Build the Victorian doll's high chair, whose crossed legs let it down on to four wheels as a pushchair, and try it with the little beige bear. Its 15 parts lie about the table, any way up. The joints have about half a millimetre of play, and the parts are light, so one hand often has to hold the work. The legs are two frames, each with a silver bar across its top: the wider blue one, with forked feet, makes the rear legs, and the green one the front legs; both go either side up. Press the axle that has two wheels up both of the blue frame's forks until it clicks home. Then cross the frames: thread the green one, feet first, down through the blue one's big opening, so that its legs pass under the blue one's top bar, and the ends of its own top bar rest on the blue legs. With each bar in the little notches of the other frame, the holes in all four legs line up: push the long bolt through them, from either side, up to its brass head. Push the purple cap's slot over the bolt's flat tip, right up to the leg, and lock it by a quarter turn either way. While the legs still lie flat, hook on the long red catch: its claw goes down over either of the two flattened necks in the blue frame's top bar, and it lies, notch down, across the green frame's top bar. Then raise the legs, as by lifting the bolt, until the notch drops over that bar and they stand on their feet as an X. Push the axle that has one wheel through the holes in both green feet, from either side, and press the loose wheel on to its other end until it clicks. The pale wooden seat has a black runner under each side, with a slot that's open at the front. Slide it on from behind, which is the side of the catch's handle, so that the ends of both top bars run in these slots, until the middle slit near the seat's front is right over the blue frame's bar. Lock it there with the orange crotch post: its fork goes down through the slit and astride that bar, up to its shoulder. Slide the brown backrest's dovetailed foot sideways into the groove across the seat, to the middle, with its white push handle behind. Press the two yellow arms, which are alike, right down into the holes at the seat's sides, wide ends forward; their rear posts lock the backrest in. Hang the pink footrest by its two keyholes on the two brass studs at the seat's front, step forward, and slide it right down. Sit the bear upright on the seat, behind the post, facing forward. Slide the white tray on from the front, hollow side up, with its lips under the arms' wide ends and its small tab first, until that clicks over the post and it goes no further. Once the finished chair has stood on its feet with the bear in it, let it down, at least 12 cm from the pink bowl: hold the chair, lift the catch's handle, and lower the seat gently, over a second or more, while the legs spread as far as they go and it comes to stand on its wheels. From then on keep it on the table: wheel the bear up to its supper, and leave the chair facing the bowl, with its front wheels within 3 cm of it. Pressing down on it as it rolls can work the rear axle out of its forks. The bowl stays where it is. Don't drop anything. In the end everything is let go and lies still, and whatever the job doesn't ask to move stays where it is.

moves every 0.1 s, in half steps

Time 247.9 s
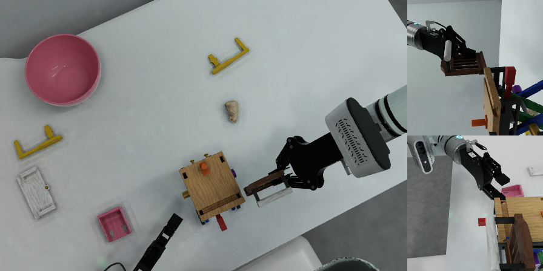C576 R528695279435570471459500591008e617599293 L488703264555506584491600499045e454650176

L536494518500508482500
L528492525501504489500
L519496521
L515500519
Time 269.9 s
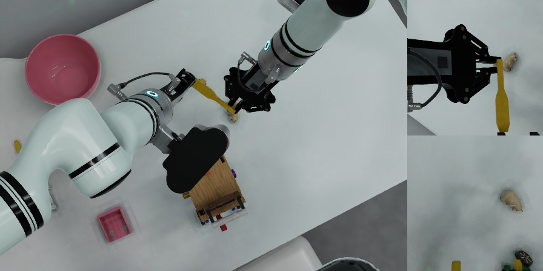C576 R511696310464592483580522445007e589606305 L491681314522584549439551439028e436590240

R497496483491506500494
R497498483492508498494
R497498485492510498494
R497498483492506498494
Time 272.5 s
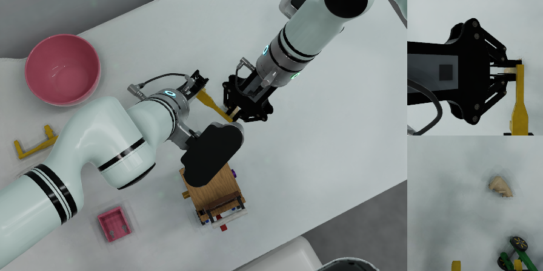C576 R511696306463591478576516437007e588606305 L495690317522585548439551439015e441598243

L501500498500502500486
L501500498500500500486
L500500500500500500486
hold
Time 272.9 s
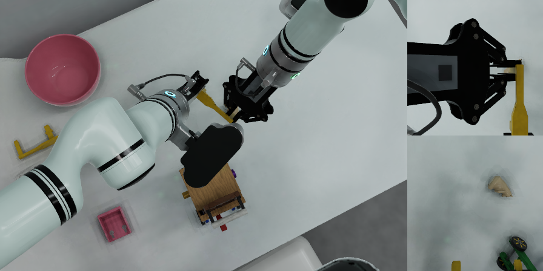C576 R511696306464591478576515437007e588606305 L496690316523585548439551439015e441599243

hold
hold
hold
R499500502500500500514
R499500502500500500509
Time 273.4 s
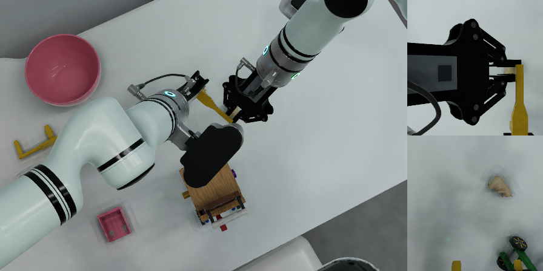C576 R511696306463591478576515437012e588606305 L496690316523585548439551439015e441599243

R500500500500500500506
hold
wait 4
R507484504
R514468507
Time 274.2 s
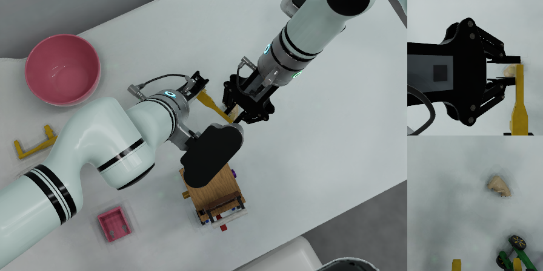C576 R511695306464590478576515437016e589605305 L496690316523585548439551439015e441599243

R517450502495498504500
R520442492489496508500
R517452466484496510500 L497486485496502503490
R512464446481496511500 L490472470495504504490
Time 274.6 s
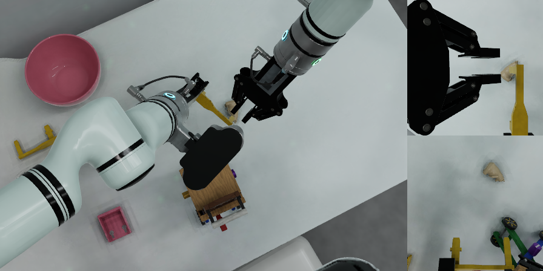C576 R514683302459586470577515438016e595602304 L495688314522586547438549439015e440597242

R508472437481494511500 L489466470495504504490
R504476439481494511500 L482462464494506508490
R502480434481494511500 L480452456490508511490
R501482431483494512500 L479448453490508511490
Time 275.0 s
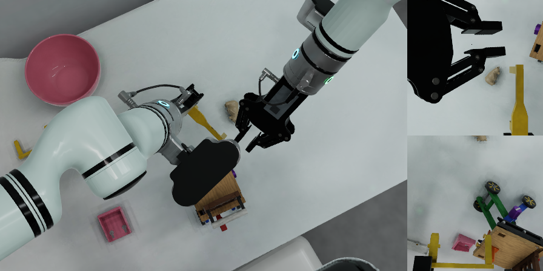C576 R514678289454578457579513440016e599604302 L492680306519589541432542440015e438588240

R501484428483494512500 L477450452487510512490
R499486428481496511500 L475456447485512512490
R498486429482496509500 L476456450485510512490
R495490430483494512500 L478470451485512512490
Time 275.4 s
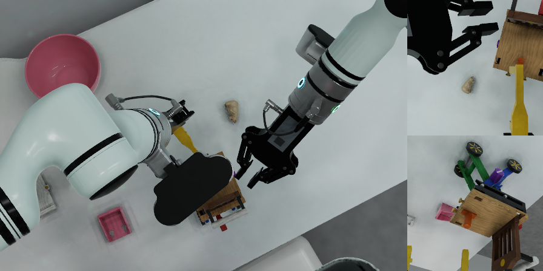C576 R514675274451568446580512442015e603609300 L487672295514595529424529443015e437579238

R492494427482494513500 L482482452485514512490e501486498
R494496428481496511500 L482490455483512512490
R497498458488498505500 L485508454480516512490
R500500487 L487526451477520515490
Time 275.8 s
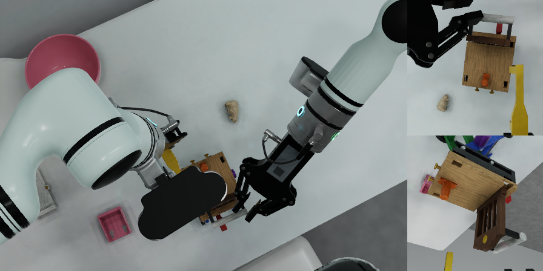C576 R513674263448560439581512443015e605614297 L484672286507598516415515449015e439578239

L499550457476518512490
L511556474479512510490
L514552482483510507490
L518540491489508504490
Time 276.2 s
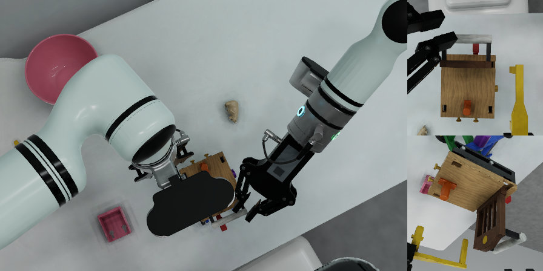C576 R513674263448560439581511443015e605614297 L485681281502600503410503457015e445583245

L517532497494504504490
L515526501
L513522502497502501490
L510516503
